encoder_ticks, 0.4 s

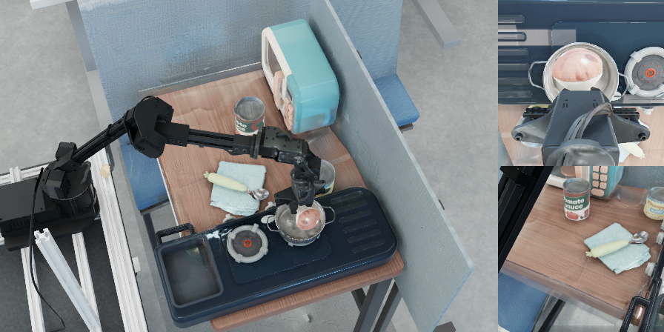R joints -25 42 -39 -3 84 64, 418 -205 122, -1 -11 -99, -100 -1 1, 15. Camera 143 -790 1281, 15 51 -85, 95 -30 -1
1760,2527,1599,2016,3004,2772,15

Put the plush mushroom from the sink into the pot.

1760,2532,1666,2016,2931,2776,0
